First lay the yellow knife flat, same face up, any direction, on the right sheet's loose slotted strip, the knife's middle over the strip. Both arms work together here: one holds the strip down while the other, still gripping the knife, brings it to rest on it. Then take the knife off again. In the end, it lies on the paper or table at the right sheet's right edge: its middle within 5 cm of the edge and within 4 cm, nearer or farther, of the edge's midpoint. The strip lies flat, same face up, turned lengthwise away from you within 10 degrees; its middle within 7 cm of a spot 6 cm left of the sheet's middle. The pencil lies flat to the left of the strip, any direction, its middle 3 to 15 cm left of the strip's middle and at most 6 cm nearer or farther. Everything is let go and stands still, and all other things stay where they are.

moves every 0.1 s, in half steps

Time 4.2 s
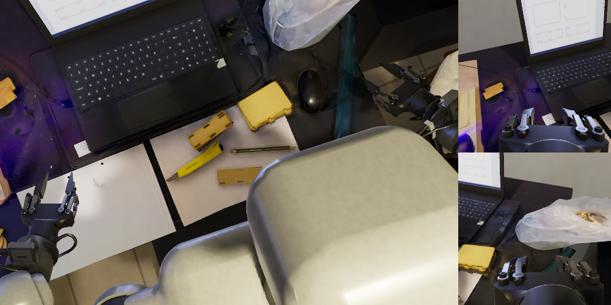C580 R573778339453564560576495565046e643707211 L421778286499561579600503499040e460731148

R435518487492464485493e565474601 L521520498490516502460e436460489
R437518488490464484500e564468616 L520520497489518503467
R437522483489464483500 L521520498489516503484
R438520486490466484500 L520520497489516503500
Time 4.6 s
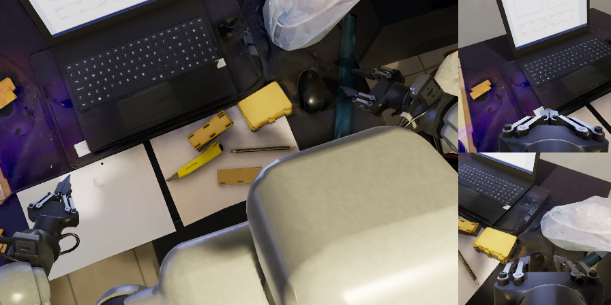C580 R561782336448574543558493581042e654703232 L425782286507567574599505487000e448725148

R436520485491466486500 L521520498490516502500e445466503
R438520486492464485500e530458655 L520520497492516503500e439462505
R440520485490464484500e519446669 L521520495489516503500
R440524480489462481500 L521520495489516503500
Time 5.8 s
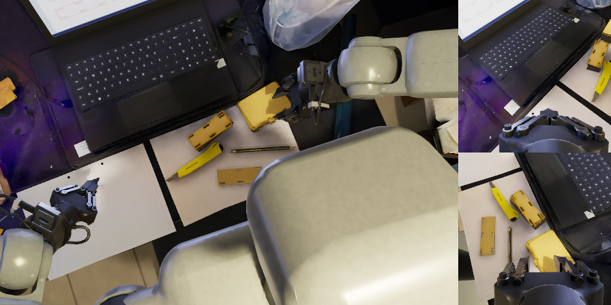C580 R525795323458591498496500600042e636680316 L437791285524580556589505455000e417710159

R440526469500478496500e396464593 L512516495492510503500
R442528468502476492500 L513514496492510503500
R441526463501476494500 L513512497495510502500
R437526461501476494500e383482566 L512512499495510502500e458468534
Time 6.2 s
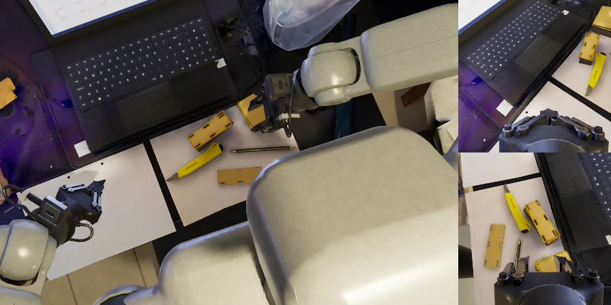C580 R513800317462592493481500598042e616676332 L440794284526582550586504449000e410706164

R437526461500476496500e375478559 L512514499494512504500e452462541
R441526463503476495500 L511514497492512503500
R442526464503478495500 L513514496493510501500
R438526459500476496500e377492529 L513512497494510504500
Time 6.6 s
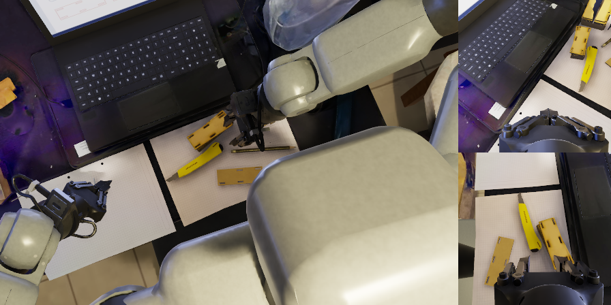C580 R500805310466593488467500594042e594675341 L442796284529585544581503442000e402701172

R437526461502478496500e369484523 L512512499494510504500e463470546
R441526465503476495500 L512512499493510501500e460464551
R446522465503478495500 L509512496495510502500
R462514478502486496500 L505508498496506503500
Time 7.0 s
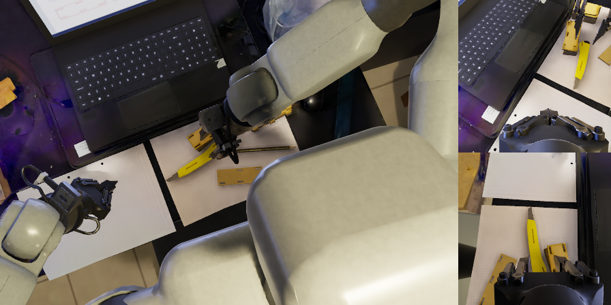C580 R489809304471594485454499589042e573674343 L445798284530587539577502436000e396696180

R469512477501490498500e434490497 L505508498496506503500e483484529
R472514481501490498500e435490496 L504508500497506501500
R474512484502488496500 L504506500497504501500
R477510488501492498500 L504506497497504501500
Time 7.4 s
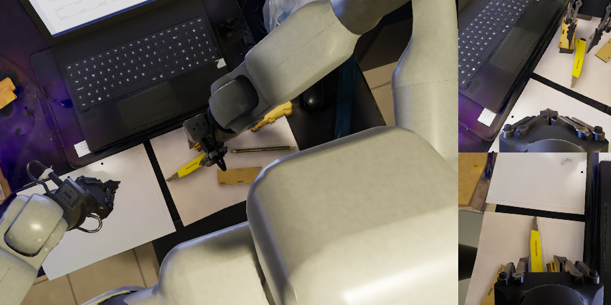C580 R484811300473595484448500585042e562673343 L446799284531588536575501433000e393693185

R479508489500494500500 L504504497
R485508490500494500500 L501504498497502501500
R486506493 L500504500e491490518
R488504492501496498500 L500504500
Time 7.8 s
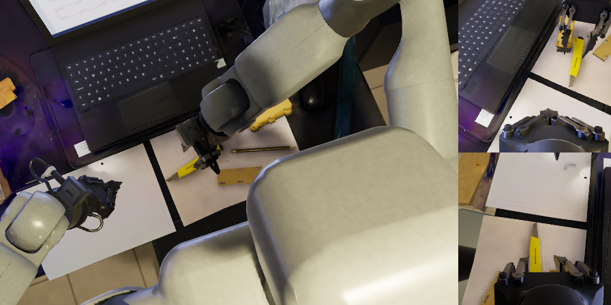C580 R481812299474595483445500584042e558674342 L446800283531589534574500432000e391692188

R490504493 L500502500499502502500
R488504492498496499500 L502502501
R490506493 L502502501498502499500
R493504496
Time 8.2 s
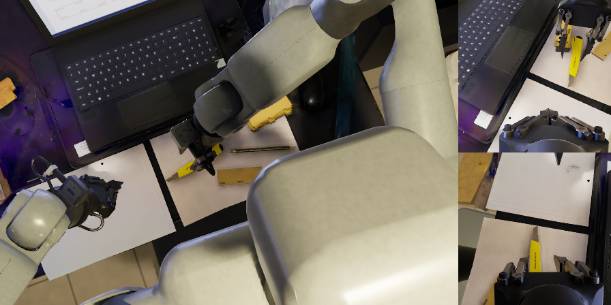C580 R479813298475595482444500583042e556675342 L447800284532589533573500431000e391691190

R497502496
hold
hold
R504502497500498500500
R508504497
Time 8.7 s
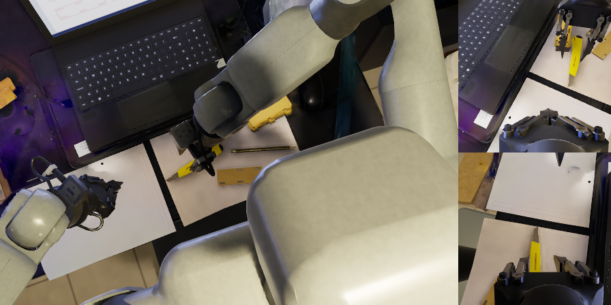C580 R479813297474595482443500582042e556675342 L447801283532589533573500431000e391691190

R513506496
R515506497
R517506498
R517506498500498500500
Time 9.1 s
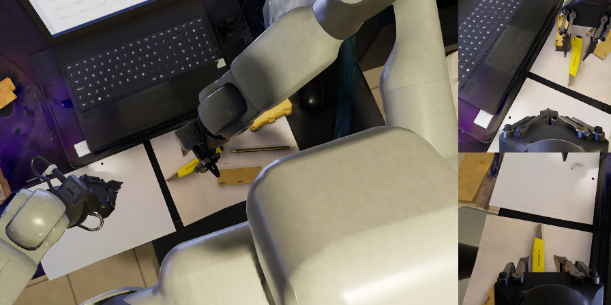C580 R481814297474595482442500582042e556675342 L447801284532589533573500431000e391691190

R514506498
R509508500
R504512500
R503512499
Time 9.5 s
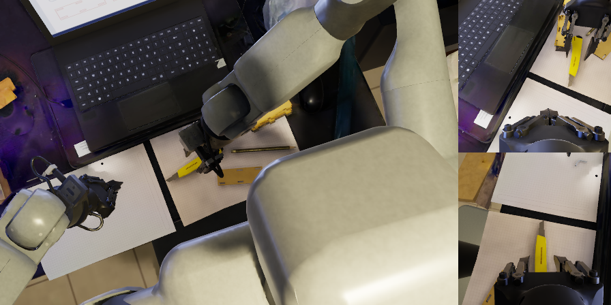C580 R483815297475595482442500582042e557676342 L447801284532589533573500431000e391691190

R502514501e504520502
R502514501e505520503
R503510499
R503510499
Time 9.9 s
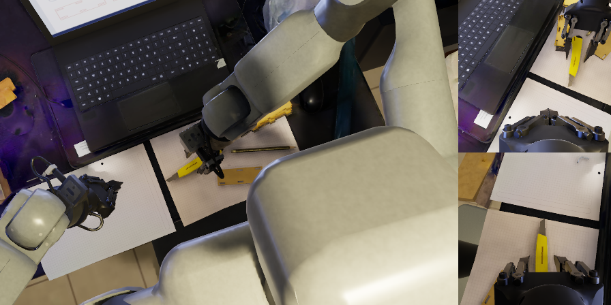C580 R483818296475595482442500581042e557679343 L447801284532589533573500431000e391691190

R502512501
R501512503
R502512501
R502514501
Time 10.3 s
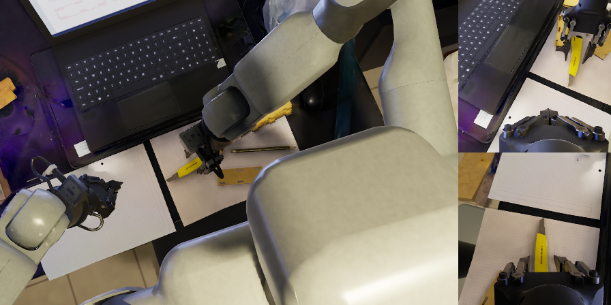C580 R483820297475595482442500582042e557680343 L447801284532589533573500431000e391691190

R503512499
R502512501
R500500500
R500500500
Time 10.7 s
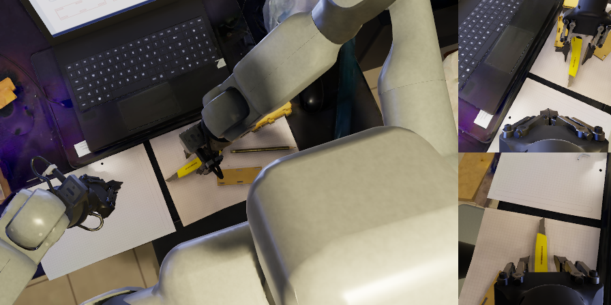C580 R482820297474595482442500582042e557681343 L447801284532589533573500431000e391691190

hold
hold
R502498501
R502494501
R502494501500500500467
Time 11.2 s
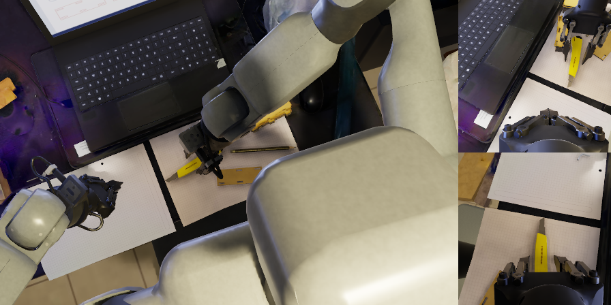C580 R482820297475595482442500581037e557681343 L447801284532589533573500431000e391691190

R500496500500500500467
R500498500500500500478
R500500500500500500490
R502500501500500500490
R502498501500500500490
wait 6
R500488500 L523506503500504500500
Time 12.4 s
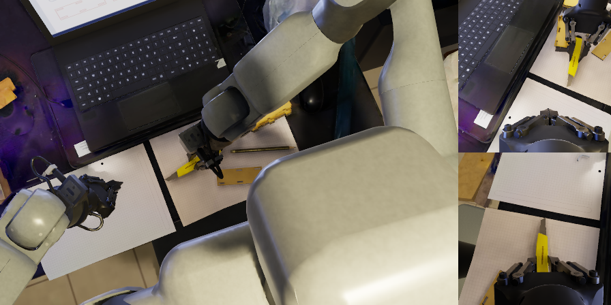C580 R482819297475595482442500581020e557680343 L447801284532589533573500431000e390690192

R500476500 L546514503502506501500
R513474496 L565518500501510498500
R529478492 L573520497499510497500
R533484492 L562518498500508500500
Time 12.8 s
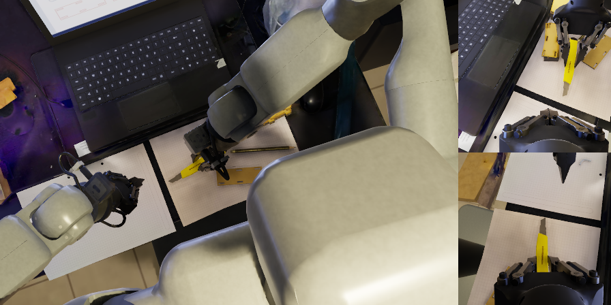C580 R486814295474595481442500581020e561677343 L459804286533588533569501428000e385685211

R548492491 L564518497499508497500
R564498486 L569518502499510497500
R570502482 L563516503501510498500e503504603
R570502482 L563516503501508498500
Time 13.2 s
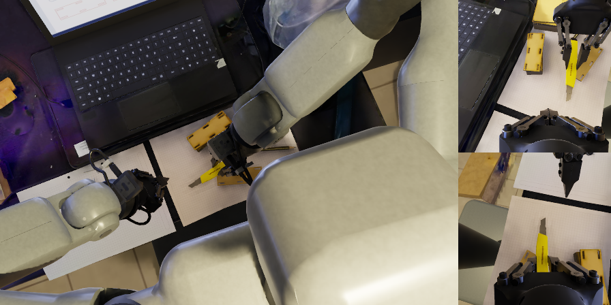C580 R497814292474595482442500581020e568675343 L472808287536588531565500424000e385686232

R572500483 L565520500501508498500
R568500481e528482499 L562518503501508498500
R562508485e517486498 L562518503501508498500
R556514488 L563518505501508498500
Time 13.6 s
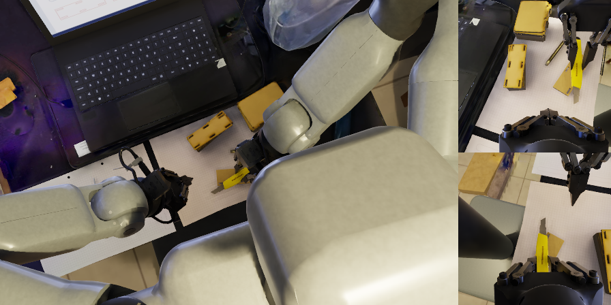C580 R510815289474595482442500581020e574672343 L485812287539587530561500421000e388691248

R551516488 L558516505501508498500e532518586
R531510491 L533510506e525500565
R514506494 L524510501
L526510502500504500500
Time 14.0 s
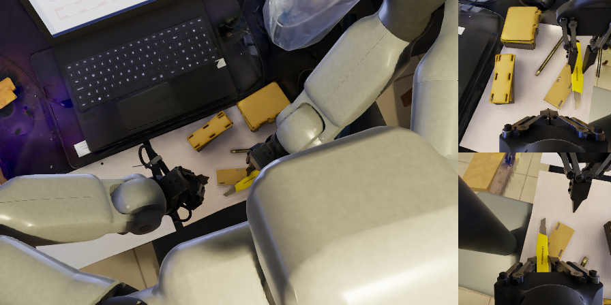C580 R515816288474595482442500581020e576673343 L492814288540587529558500419000e393694261

Re485494499 L529508501
Re485494499 L521508504e524500541
L517506502500502500500e523494543
L512504502
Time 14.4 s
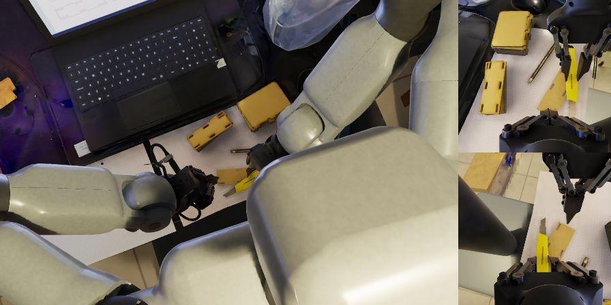C580 R515816288474595482442500581020e575672343 L497815288541587528556500417000e397694268

L510504503
L512504502500502500500
L512504502e518494530
L511504501e520490531
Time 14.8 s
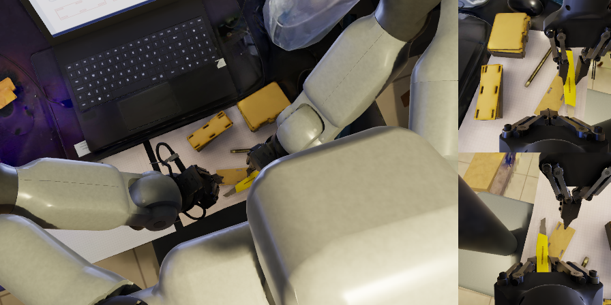C580 R515816288474595482442500581020e574672343 L500816289542587527556499417000e399695272

L504502500
hold
hold
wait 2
R498500504500502500490 L500504504
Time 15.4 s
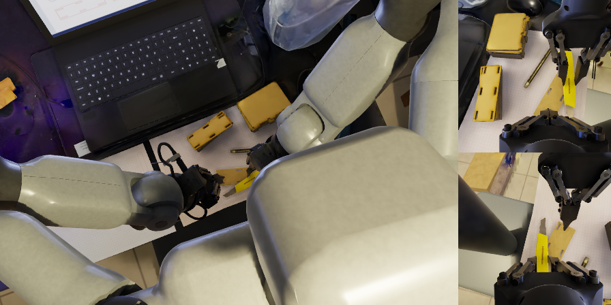C580 R515816288475595482442500582020e574672343 L500816289542587527556500417000e401694274

R498500508 L499508506501502498500
R496500512 L498508508
R497500510 L496508507e513490518
R497500505 L498508504e518492523
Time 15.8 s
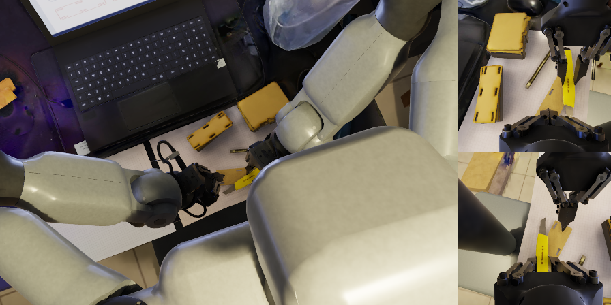C580 R515816289474595482443500582020e574672343 L500818290543586527555499416000e402694275

L496510503
L497510501
L500508500
L500508500e514498516
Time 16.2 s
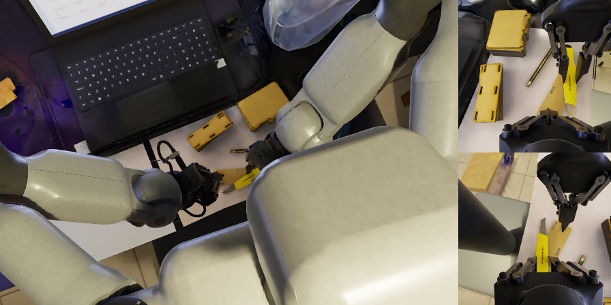C580 R515816289474595482443500582020e574672343 L500819290543586527555499416000e403694277

Re491496500 L500508500e515496519
Re491496500 L497508501
L497508501
L500508500
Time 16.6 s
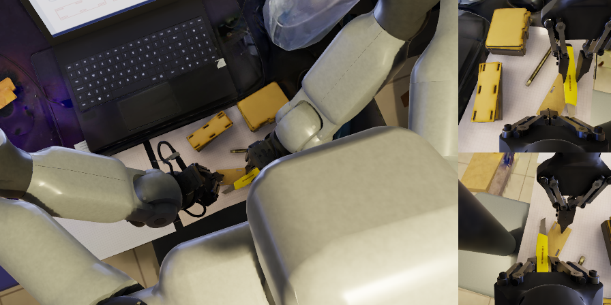C580 R514816289474595482443500582020e574671343 L500820290543586528555500416000e405693279

R500500500 L500500500
L500500500
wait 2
R500504500
R500510500 L500502500
R501512498 L500504500
R502510496
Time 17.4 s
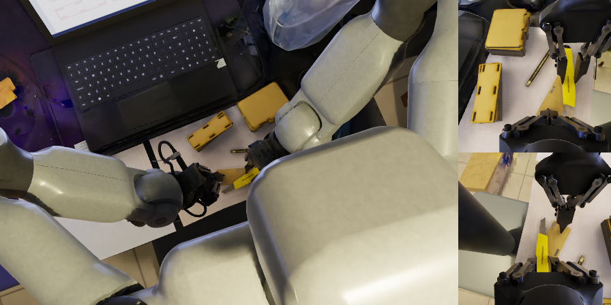C580 R514818289474595482443500582020e573672343 L500821290543586528555500416000e405693280

R502510496 Le512490515
R501508498 Le512490515
R502504496 L496502498
L496502498
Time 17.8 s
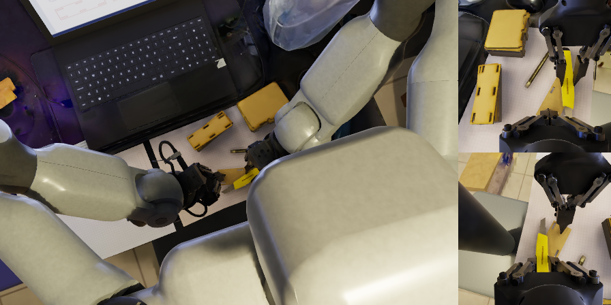C580 R514819289474595482443500582020e573673343 L500821291543586528555500416000e407692281

L495502497
R502502496 L494502499
R502502496 L496504498
L496504498
L496502498
L496502498
L496502498
L496502498
L496502498
L496502498
L496502498
R500500500500500500514 L496502498
R500500500500500500512 L496502498
R500500500500500500509 L496502498
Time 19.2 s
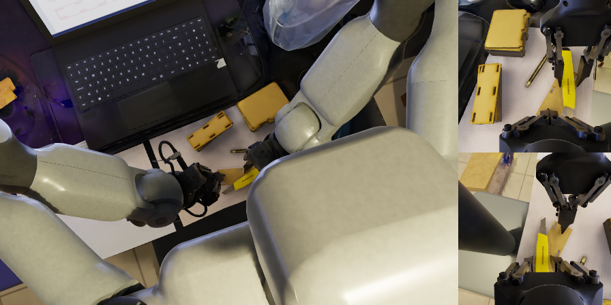C580 R514819289474595482443500582030e573673343 L500821290543586528555500416000e407692281

L496502498
L496502498
L496502498
L496502498
L496502498
L496502498
L496502498
L496502498
L496502498
L496502498
L496502498
L496502498
R500500500500500500478
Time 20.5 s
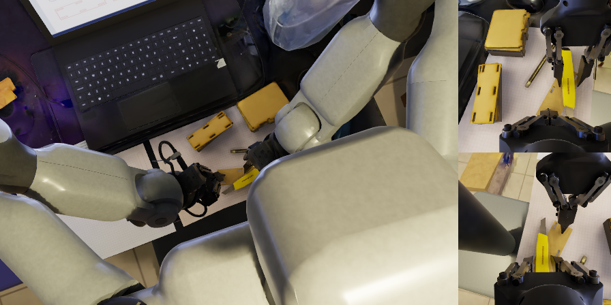C580 R514819289474595482443500582028e573673343 L500821290543586528555500416000e407692281

R500500500500500500478
R500500500500500500485
R500500500500500500490
R500500500500500500490
R500500500500500500490
R500488500
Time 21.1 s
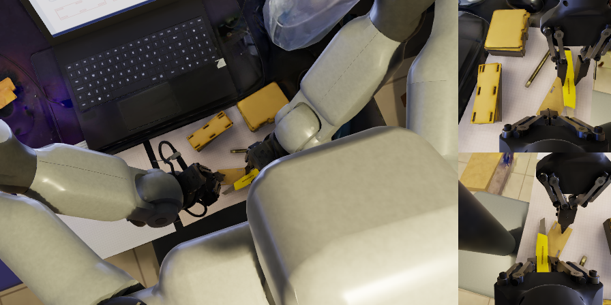C580 R514819289474595482443500582020e573673343 L500821290543586528555500416000e407692281

R500474500
R518470514500504500490 L498490499
R533472528 L498476499
R551484540500508500490 L515474510498510504526
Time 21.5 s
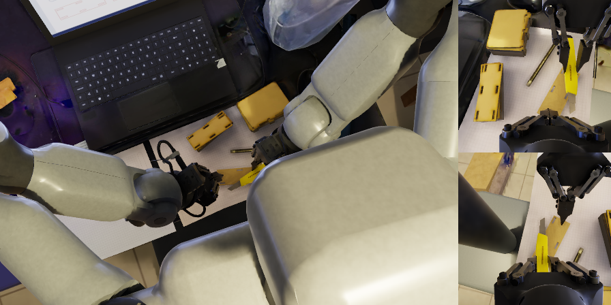C580 R519814292474595482444500583020e579667342 L500819290542587526554499416003e408690282

R558494545500512500490 L534478522498520508526
R562500545501512498490e575484485 L542480533500524509520e552468552
R560498545501512498490e575484480 L540488532499524511505
R559498546500512500490 L539494534499524511500
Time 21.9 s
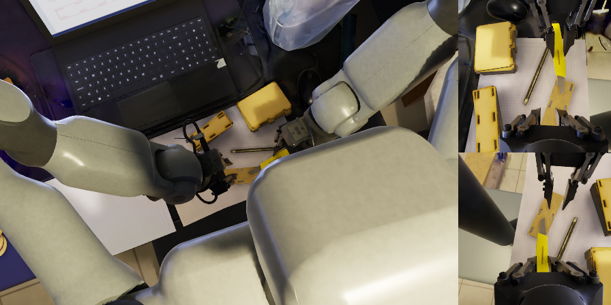C580 R531813300473595483449501586020e592663339 L506816294538591517539501408025e417685291

R558500548502512501490 L539494534498522508500
R559500551503512499490 L537496533497522510500e545494530
R556498545501510498490 L535496532499522511500e543498526
R548500543503510499490 L535496529501518507500
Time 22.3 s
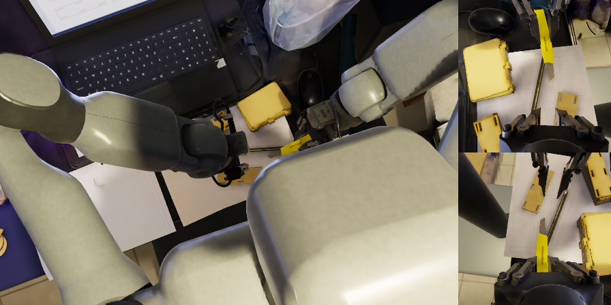C580 R542814308472595486455500589020e602659334 L513816299532594509524501403026e427683298

R537500533502508501490e547494479 L527496521500514504500
R528500524500506500490e544498480 L523496521500512504500
R522498523500506500490 L521496520500512504500
R519498519 L522496518500512504500
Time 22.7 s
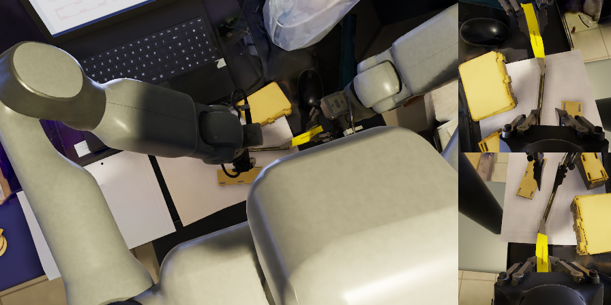C580 R547814312472595486458501591020e609658331 L517816302529596504515500401026e434681302

R517498515500504500490 L519498516501510503500
R514500512 L516498513499508502500e509506505
R510500512e529506488 L511498510e505506503
R511500510502502501490e531508487 L515496510500504500500
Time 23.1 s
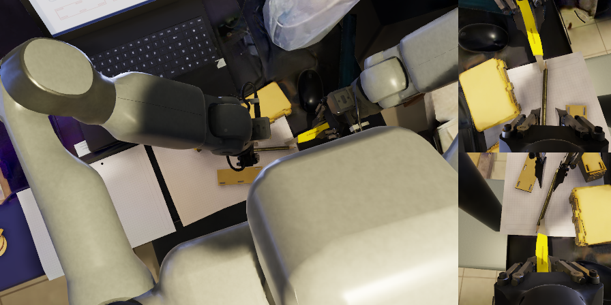C580 R550814314472595487459501591020e612658329 L519816304527596502510499401026e437681303

R505498512 L514496507502506501500
R509498509500504500490 L513496509501506503500
R507498508 L511496505
R504500506e518506491 L508496506e498504499
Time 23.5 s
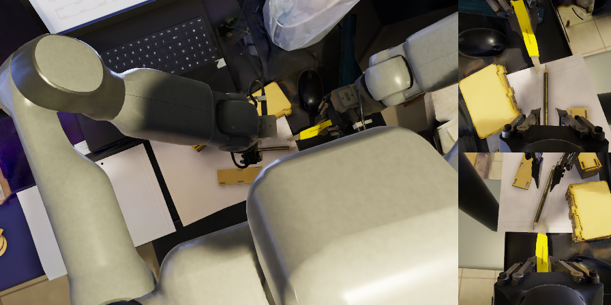C580 R552814316472595487460501592020e614658328 L520816304525597502507500400026e440681304

Re517506493 L505498503
R496498503 L506498501
L504498502
L504498502
L504498502
L504498500
L504498500
L504498500
L504496502
L504496502
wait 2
L501502503501502498500
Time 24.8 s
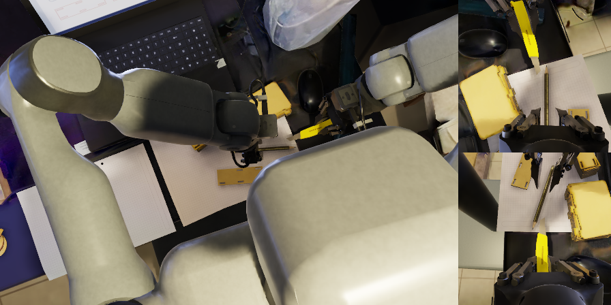C580 R552813316472595487461500592020e616659327 L521816305526597502507500400026e440681304

L501508503
L496512503
L497514501
L498514499
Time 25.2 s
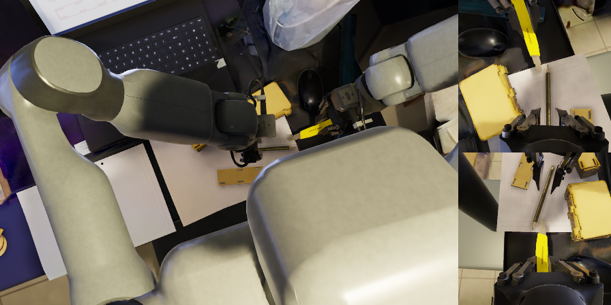C580 R552813316472595487461500592020e616659327 L520818305526596502507500400026e440683304

L498512499e492516498
L500510500e492516498
L500508500
L502506501
